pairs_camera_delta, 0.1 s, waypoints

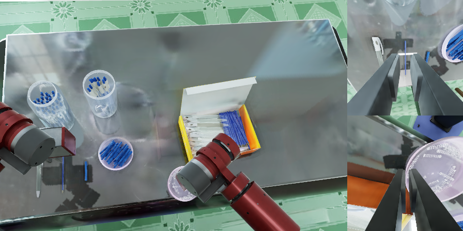R 70 162 868, -12 37 92, -85 45 -28, 5. L -305 103 799, 0 36 93, 99 -10 4, 14. Camera 883, 11 -37 -92

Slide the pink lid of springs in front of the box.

R: position x=+1 y=+0 z=+0 rotation rx=-0.1 ry=+0.0 rz=+0.2 grip=-5 | L: position x=-13 y=-4 z=-26 rotation rx=+0.2 ry=+0.0 rz=-0.3 grip=+1
